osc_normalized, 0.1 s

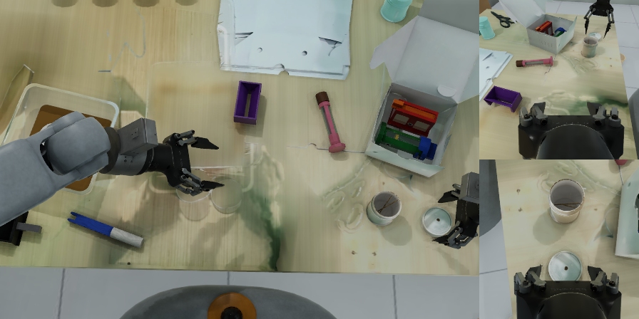R 389 -408 21, 5 25 -97, 98 -18 0, 78. L 450 32 146, 13 -70 -70, -98 -18 0, 72. Camera 91 -19 1251, 32 1 -95, 3 -100 0

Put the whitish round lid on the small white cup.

[0.003, 0.001, -0.008, 0.000, 0.000, 0.000, -0.48, 0.000, 0.000, 0.000, 0.000, 0.000, 0.000, -0.41]
